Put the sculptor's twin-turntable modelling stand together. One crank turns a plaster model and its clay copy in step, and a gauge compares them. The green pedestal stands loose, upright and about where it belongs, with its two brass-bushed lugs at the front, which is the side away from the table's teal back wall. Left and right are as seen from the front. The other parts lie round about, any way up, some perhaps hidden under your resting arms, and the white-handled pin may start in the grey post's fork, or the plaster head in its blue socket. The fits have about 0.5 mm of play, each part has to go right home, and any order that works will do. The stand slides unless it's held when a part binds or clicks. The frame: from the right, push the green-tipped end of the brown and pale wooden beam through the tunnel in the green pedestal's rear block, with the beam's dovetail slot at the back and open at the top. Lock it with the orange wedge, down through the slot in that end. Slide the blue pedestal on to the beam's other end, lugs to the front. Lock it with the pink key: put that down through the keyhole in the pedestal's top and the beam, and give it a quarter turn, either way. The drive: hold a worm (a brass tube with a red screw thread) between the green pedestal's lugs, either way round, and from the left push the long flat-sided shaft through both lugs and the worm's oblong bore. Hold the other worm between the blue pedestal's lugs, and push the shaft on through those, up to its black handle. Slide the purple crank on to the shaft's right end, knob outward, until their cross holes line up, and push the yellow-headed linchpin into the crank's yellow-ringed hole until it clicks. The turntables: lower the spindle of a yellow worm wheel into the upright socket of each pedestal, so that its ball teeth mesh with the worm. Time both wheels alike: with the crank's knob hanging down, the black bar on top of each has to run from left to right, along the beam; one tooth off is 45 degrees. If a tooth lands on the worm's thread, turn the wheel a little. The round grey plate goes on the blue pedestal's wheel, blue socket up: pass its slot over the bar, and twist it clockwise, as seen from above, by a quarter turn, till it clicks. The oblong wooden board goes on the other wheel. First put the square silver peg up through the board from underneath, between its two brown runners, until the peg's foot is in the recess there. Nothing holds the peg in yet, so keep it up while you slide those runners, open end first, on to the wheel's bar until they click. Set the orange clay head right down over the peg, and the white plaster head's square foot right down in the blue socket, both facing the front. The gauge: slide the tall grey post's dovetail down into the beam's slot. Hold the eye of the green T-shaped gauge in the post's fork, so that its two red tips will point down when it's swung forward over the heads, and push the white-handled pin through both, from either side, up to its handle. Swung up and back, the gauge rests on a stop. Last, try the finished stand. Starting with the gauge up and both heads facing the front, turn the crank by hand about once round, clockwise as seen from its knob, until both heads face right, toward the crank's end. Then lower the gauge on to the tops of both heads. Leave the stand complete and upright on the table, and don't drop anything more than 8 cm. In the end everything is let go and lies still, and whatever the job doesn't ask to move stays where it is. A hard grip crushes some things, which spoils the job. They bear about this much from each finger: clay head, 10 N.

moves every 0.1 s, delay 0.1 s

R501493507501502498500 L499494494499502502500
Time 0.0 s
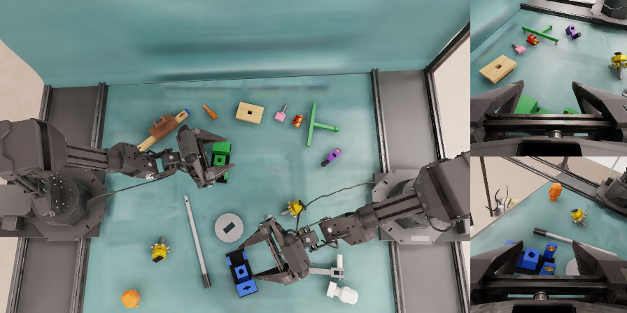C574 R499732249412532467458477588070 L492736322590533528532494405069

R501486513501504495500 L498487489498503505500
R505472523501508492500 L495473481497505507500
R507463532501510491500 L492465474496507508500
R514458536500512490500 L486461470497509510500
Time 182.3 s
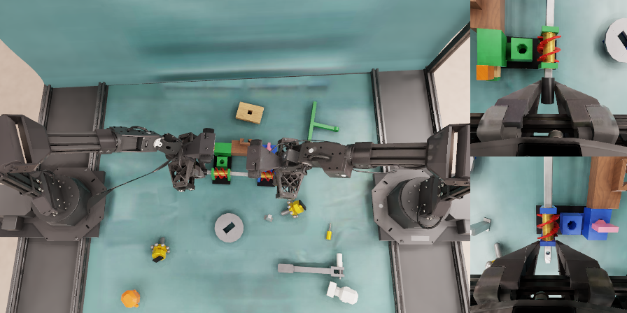C574 R522748307478597502506500600021 L474750310547586484498483402015

R498504499 L502498499
R498504499
R498504499
R498504499
R498504499
R498504499
R498504499
R498504499 L503499500500500500490
R498504499 L506500500
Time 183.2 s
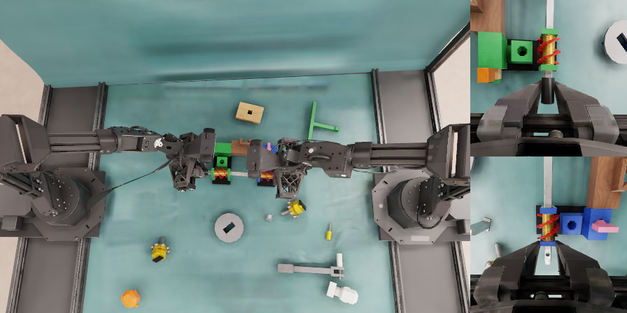C574 R522748307478597502506500600021 L474749310548586484498483402015

R498504499 L506500499
R498504499 L507500500
R498504499 L508500500
R498503499 L507500500
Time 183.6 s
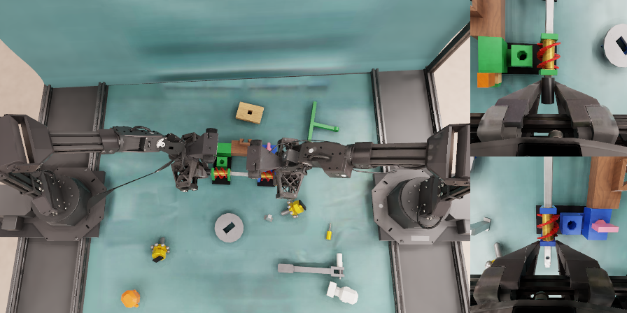C574 R522748307478597502506500600021 L476749310548586484498483402015

R498504499 L505500500
R498504499 L504500500
R497504499 L504500500
R497504499 L503500501
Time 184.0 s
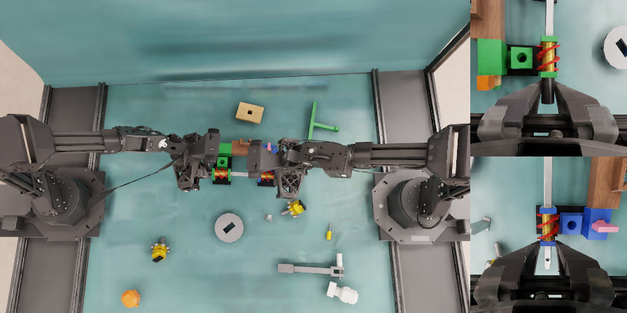C574 R522748307478598502506500600021 L477749310547586483498483402015

R497504499 L503499501
R497504499 L503499501
R497504499 L503499501
R497504499 L503499501
R497504499 L503499501
R497504499 L503499501
R497504499 L503499501
R497504499 L503499501
R497504499 L503499501
R498502500 L502500500
R500500500 L501501500
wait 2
R498500500500500500518 L499501501
R498500500500500500518 L499501501
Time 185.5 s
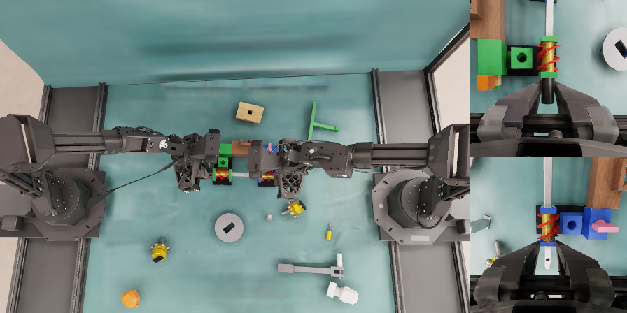C574 R523748307478598502505500600022 L477749309548586484498482402015

R497500500500500501515 L499501502
R497499500 L497502502
R497500500 L498501503
R498499500 L498501502
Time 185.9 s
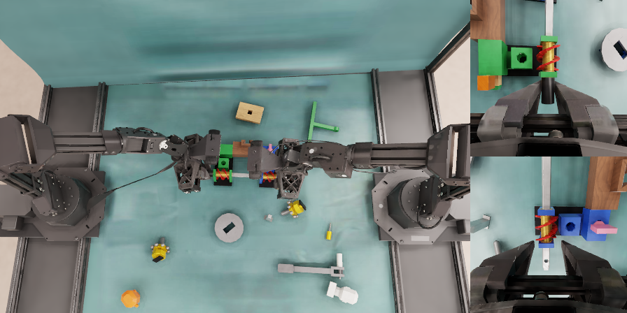C574 R523748307478598502505500600037 L478749309548586484497483402015

L498501502
L498501502
L498501502
R500492500 L498501502
R501484500 L498501502
R505476504499505500500 L498501501
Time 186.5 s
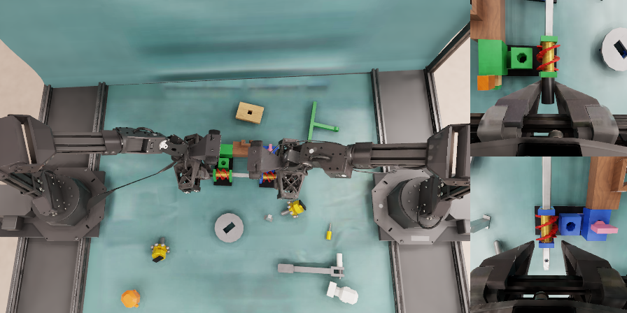C574 R523748307479598501505500600037 L478749309548586484497483401015

R506469507498510501500 L498501501
R517478518494527499508 L499501501
R526487528490542498508
R536495533487553496505
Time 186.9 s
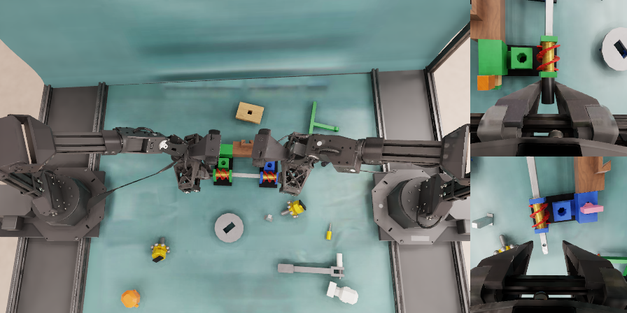C574 R528741310481598500527505596042 L478749309548586484497483401015

R542499531485557495500
R543499525485558495500
R544500521485558495500
R543500516484557495500
